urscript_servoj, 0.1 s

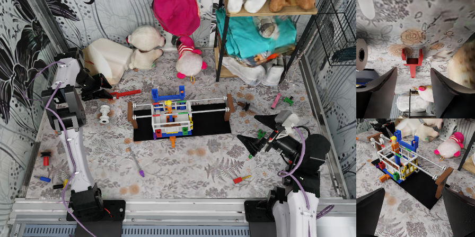R joints -15 25 17 9 -62 1, 217 -208 232, 67 74 1, 74 -67 1, 89. L joints 11 146 127 -72 17 -90, 494 330 36, 6 -26 -96, 98 21 1, 51. Camera -157 -10 963, 49 3 -87, 1 -100 -3
servoj([-0.2663, 0.4386, 0.3001, 0.1632, -1.0880, 0.0225]) # right
rq_move(4) # right
servoj([0.2001, 2.5481, 2.2224, -1.2589, 0.2931, -1.5680]) # left
rq_move(111) # left

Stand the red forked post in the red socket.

rq_move(1) # right
servoj([0.1828, 2.5544, 2.1590, -1.1773, 0.2880, -1.5848]) # left
rq_move(114) # left
